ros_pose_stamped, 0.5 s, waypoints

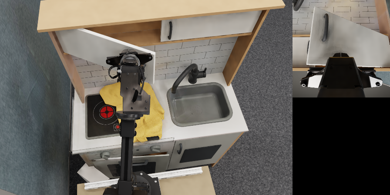R 247 -32 414, 78 -4 -63, 5 100 0, 2. Camera -134 -13 859, 50 -8 -86, -16 -99 0
pose: {position: {x: 0.2471, y: -0.0321, z: 0.4136}, orientation: {x: 0.021, y: 0.902, z: -0.011, w: 0.431}}
gripper: {position: 0.0018}

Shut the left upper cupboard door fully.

pose: {position: {x: 0.3720, y: -0.0793, z: 0.3566}, orientation: {x: 0.053, y: 0.859, z: -0.030, w: 0.508}}
gripper: {position: 0.0011}
